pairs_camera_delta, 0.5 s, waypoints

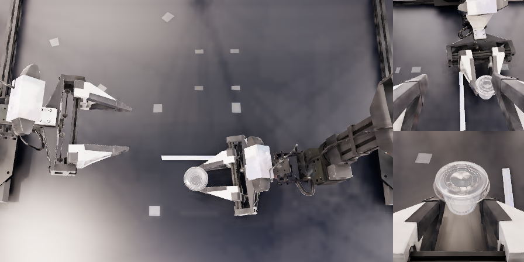R 8 97 796, -95 16 26, -9 -96 27, 31. L -118 -3 638, 95 9 29, -1 96 -27, 59. Camera 814, -1 -28 -96

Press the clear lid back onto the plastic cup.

R: position x=+7 y=+3 z=+9 rotation rx=+0.0 ry=+2.0 rz=-0.6 grip=-7 | L: position x=-3 y=+2 z=+9 rotation rx=+0.0 ry=-1.4 rz=+0.2 grip=+1
